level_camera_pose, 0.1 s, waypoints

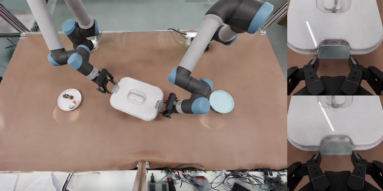R -233 784 337, 49 85 -19, -37 0 -93, 61. L 113 783 198, -49 85 20, 37 0 93, 61. Camera 940, -2 94 34, 100 2 0
R442696334549585481463500407061 L528696300451585520537500593061

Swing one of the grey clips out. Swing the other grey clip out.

R441696334559577476463500407085 L529696299442578524538500593085
